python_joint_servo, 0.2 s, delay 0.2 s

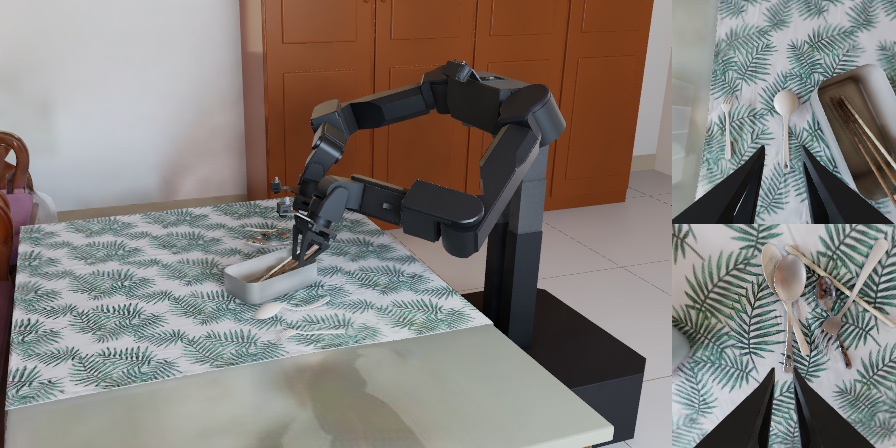R joints -68 32 84 -100 -126 -87 19, 456 -186 67, 25 -10 -96, -36 -93 0, 20. L joints 56 -29 -63 87 48 51 -74, 573 183 127, 50 5 -87, 3 -100 -4, 40. Camera 1042 1681 782, -33 -88 -34, -94 35 0
right.servo_j([-1.183, 0.567, 1.464, -1.752, -2.197, -1.517, 0.334])
right.gripper.move(0.020)
left.servo_j([0.986, -0.500, -1.096, 1.522, 0.843, 0.883, -1.289])
left.gripper.move(0.040)

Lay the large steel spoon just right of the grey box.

right.servo_j([-1.130, 0.570, 1.443, -1.747, -2.026, -1.515, 0.457])
left.gripper.move(0.041)
